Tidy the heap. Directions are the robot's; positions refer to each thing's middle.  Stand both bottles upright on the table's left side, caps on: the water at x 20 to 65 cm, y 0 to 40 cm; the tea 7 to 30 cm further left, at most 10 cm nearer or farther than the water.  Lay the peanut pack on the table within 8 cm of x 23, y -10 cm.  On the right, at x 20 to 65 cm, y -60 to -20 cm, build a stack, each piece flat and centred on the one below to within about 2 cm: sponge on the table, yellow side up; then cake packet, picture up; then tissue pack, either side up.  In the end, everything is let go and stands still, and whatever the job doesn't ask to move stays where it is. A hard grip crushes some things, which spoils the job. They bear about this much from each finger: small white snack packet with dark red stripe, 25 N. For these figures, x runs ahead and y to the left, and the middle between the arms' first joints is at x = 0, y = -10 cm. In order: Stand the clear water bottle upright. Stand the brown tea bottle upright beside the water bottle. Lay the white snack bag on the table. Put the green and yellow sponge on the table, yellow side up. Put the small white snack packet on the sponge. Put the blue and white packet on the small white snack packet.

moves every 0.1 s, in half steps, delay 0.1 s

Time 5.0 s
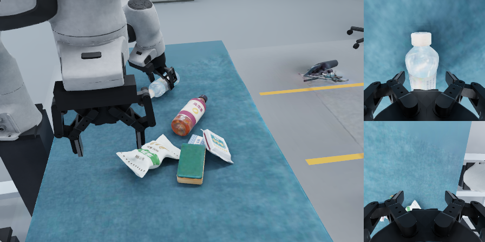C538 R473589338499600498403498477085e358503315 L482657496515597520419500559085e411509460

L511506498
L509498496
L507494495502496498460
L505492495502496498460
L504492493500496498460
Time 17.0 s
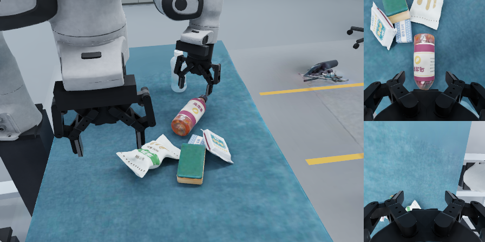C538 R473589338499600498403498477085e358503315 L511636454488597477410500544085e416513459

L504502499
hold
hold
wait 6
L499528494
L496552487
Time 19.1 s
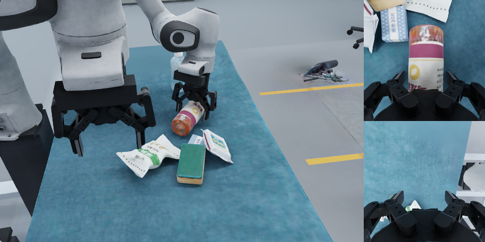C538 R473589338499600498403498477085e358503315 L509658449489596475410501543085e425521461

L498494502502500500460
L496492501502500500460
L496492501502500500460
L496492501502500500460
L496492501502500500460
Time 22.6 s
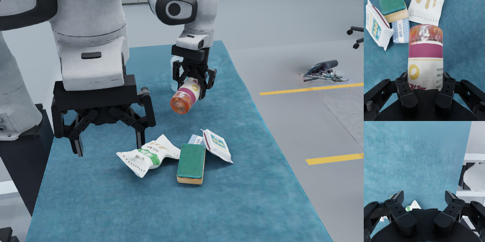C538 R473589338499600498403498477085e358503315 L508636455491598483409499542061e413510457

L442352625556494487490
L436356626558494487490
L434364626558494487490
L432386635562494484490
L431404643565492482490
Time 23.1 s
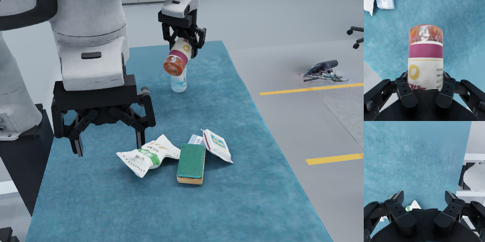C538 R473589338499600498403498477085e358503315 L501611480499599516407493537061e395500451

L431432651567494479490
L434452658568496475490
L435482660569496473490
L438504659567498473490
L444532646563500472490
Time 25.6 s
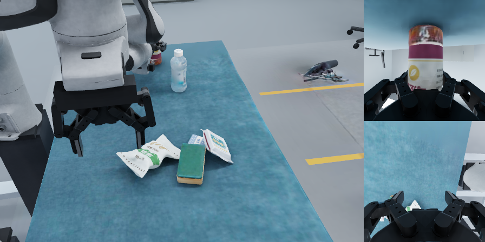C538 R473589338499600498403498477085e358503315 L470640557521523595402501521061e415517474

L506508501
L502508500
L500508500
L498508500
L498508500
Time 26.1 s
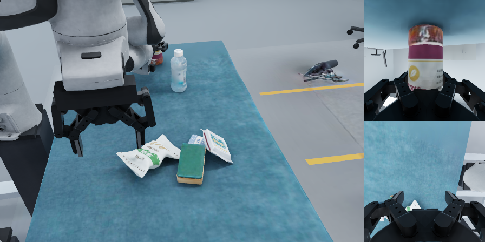C538 R473589338499600498403498477085e359503315 L472640558522521595403500523060e416518474

L498508498
L498508498
R502516511509516506474 L500504500498500500525
R504534519518532510474 L500502500500500500525
R509560535531554518478 L500502500500500500525
R516582544540570524488 L498500500500500500518
R521594547543580531500 L491478474500500500509
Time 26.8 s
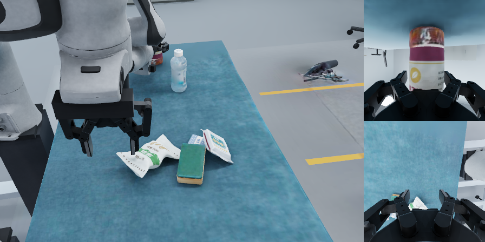C538 R473593341494599508400495492060e362502315 L472641558523521595403501523080e417518474

R523600549544584537500 L483456450
R525602550542584545500 L477434422498498500500
R525600550539582549500 L467414400495494497500
R527600550538580556500 L476404383478480475500
R528600553535578560500 L491400374464470456500
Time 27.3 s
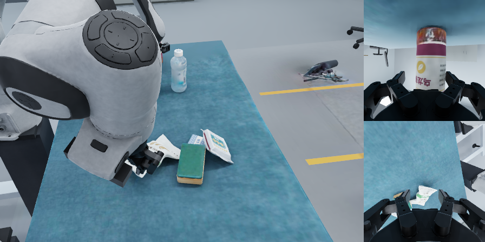C538 R475609351483589543413466536059e380496317 L473637550523523595403504523085e414514470

R530600553534572566500 L507406371449462439500
R536600554531568569500 L514412376441458429500
R538600556530562573500 L516420381438454424500
R537600560531558578500 L515428385438450422500
R528590563525542560500 L517436383438444422500
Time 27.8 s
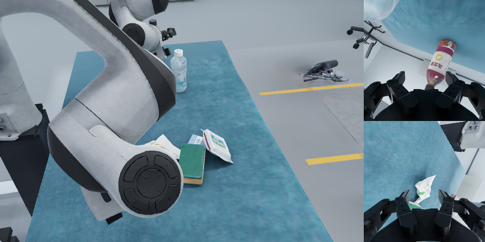C538 R476626361478567571457428555059e408496321 L480624528514546588411546491085e400503458

R520580563516526542500 L522442382440442425500
R515554548509512524500 L528448381441436429500
R513526535505506513500 L534452380442432431500
R516506522505502507500 L538456381443426438500
R516496513 L540462382443424440500
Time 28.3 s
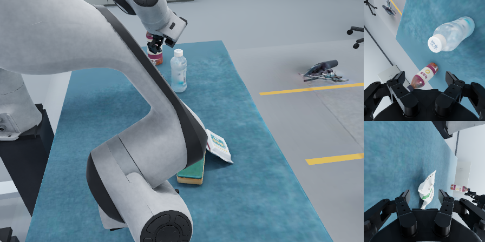C538 R477638369475556579482417553059e428502326 L487615507509571570455566440085e390498451

R515494509 L542466384443420446500
R513496509 L541470386445416450500
R509500506 L543474386447412457500
R505504505 L543476386448408463500
R502504502 L543482384451406472500
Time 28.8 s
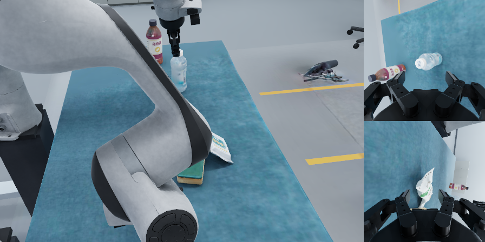C538 R479637370475555580483416552059e429502326 L496611486505589545517543411085e390498449

R500504500 L548490381450402476500
L550496382450400484500
L552500384451400490500
L554502384452400496500
L556504385451400498500
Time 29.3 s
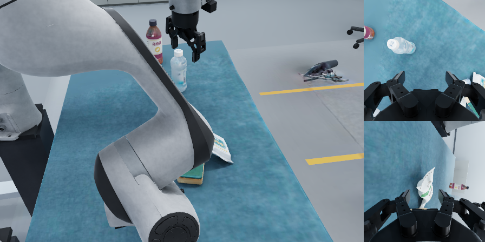C538 R479637370475554580484416552059e430503326 L504610466499599517574512434085e395500449

L554502391453404501500
L552500394455410501500
L541494416463430503500
L532490433471448502500
L519484457482470500500
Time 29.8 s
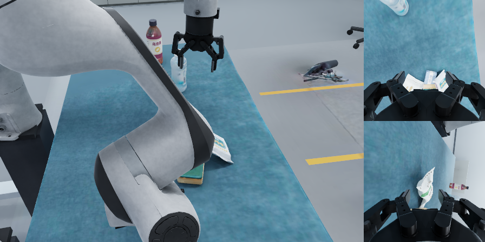C538 R479637370475554580484416552059e430503326 L512614448498599490599501484085e404503450

L512480472488484500500
L506478481490492498500
L504478482493496496500
L503478484493500496500
L503478486495500497500
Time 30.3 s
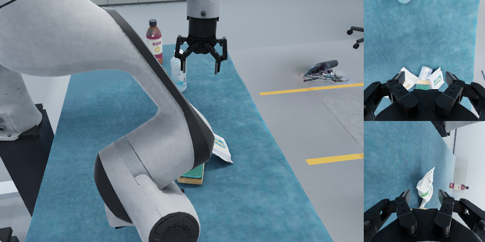C538 R479637370475554580484416552059e430503326 L514614445498599485600501495085e405504450

L500480490
L497484493
L494488499
L491492502
L493496505
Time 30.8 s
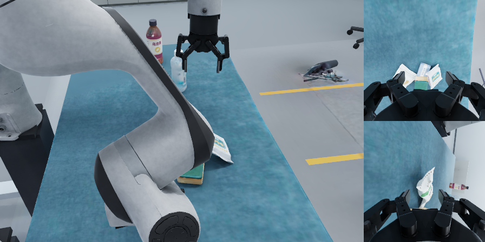C538 R479637370475554580484416552059e430503326 L515612443499599483600500496085e405504450

L493500503
L494504501
L494504499
L496504499
L496504499
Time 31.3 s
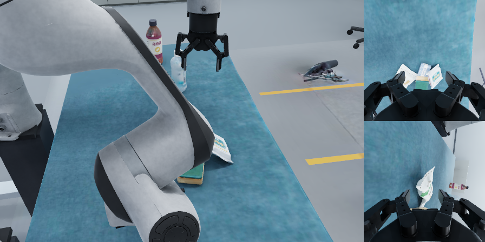C538 R479637370475554580484416552059e430502326 L515611444499598483600500495085e404504450

hold
hold
hold
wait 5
R496514520
R490530541
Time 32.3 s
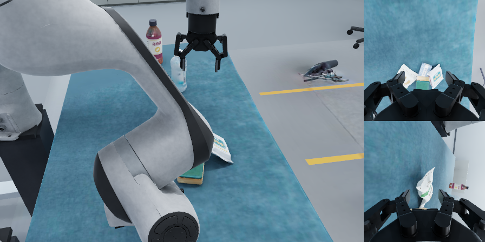C538 R479637370475554580484416552059e430503327 L514611444499599483600500495085e404503450

R486546562
R481564574496498499500
R485570566494496499500
R487568555494498499500
R495560544
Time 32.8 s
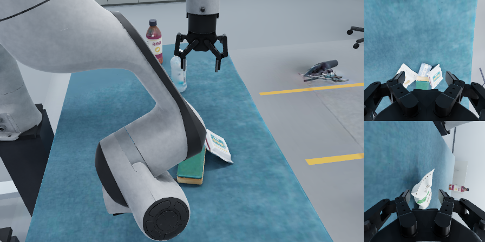C538 R475642381474553580484415551059e432504331 L514611444499599483600500495085e404503450

R501554535
R507542524
R511534515
R517526507
R519524506
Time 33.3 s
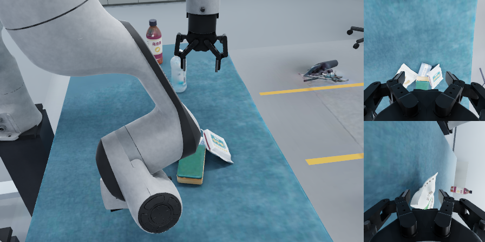C538 R472647386474553580484416551059e436506334 L514611444499599483600500495085e404503450

R519520506496500497460
R518518504496500497460
R513516505498500500460
R509512504498500500460
R506510501500500500464
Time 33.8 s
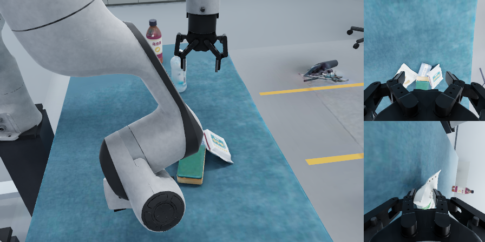C538 R473648386474555580483416552031e437507335 L514611444499599483600500495085e404503450

R506506501500500500474
R504506499498500500482
R505508497498502502483
R484502497498502502484
R466498497
R449480498
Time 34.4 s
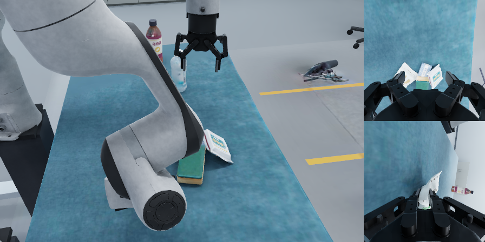C538 R474648387474554580482416551016e436507335 L514611444499599483600500495085e404503450

R435464497
R432438495496500501485
R436416491496500501487
R449412492496502499488
R459416492496500499488
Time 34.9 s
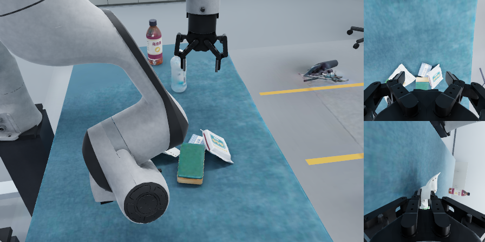C538 R466642388474554580483416551012e429503333 L514611444499599483600500495085e404503450

R465440491
R469464490
R473482491
R475494491495498503490
R479496492495498503490
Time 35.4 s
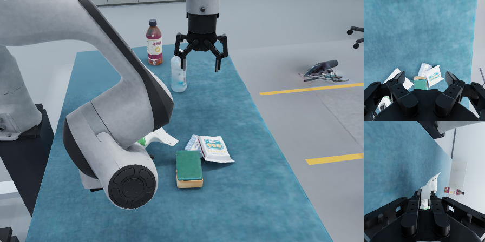C538 R464633388476553581482416550012e418498329 L514611444499599483600500495085e404503450

R481496492495498503490
R485494495
R489494496
R494494499
R498496500
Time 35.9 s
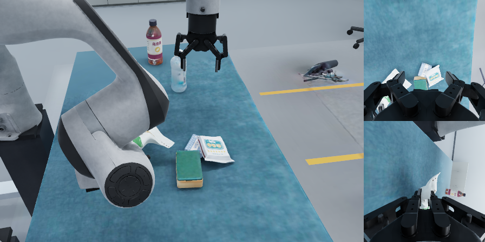C538 R462633387475555580483416552012e416497328 L514611444499599483600500495085e404503450

hold
hold
hold
hold
hold
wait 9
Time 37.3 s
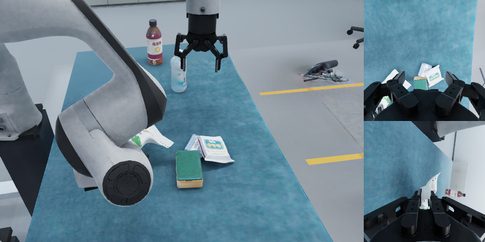C538 R461633387474555580483416552012e415497328 L514612444499599483600500495085e404503450

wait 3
R469496490500494500490
R437490479500488500490
R391492466500480500490
R356490457502476498490
R369504462504480499490
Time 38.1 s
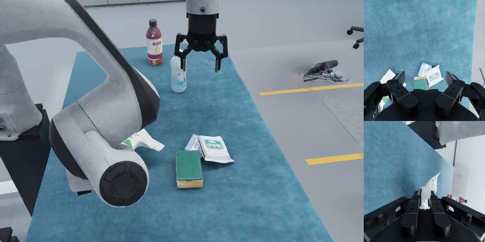C538 R454635384468557576480418553012e414497327 L514612444499599483600500495085e404503450

R392520470507484497490
R434536483507490497490
R463550491506496499490
R485552495
R496552499
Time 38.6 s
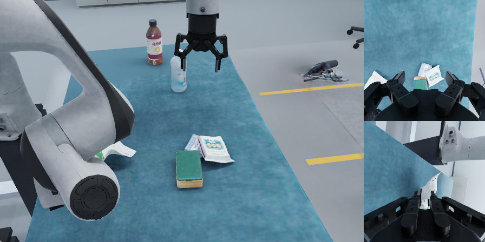C538 R438640379462556574475417550012e412496327 L514612444499599483600500495085e404503450

R502538502
R507524505
R509512506
R509504506
R507502507
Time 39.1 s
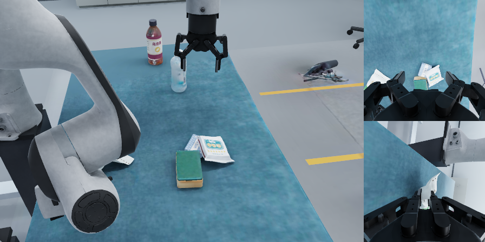C538 R437645378460555573476417549012e420499330 L514612444499599483600500495085e404503450

R507502507
R503502505
hold
hold
hold
